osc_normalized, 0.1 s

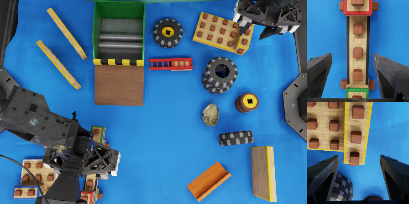R 197 -269 86, -2 0 -100, -19 -98 0, 47. L -173 147 90, -34 0 -94, 9 100 -3, 48. Camera -134 11 681, 21 -2 -98, 1 -100 2

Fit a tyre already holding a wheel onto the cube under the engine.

[-0.125, 0.020, 0.017, 0.003, -0.004, 0.206, -0.55, 0.000, 0.002, 0.000, 0.000, 0.000, 0.000, -0.61]
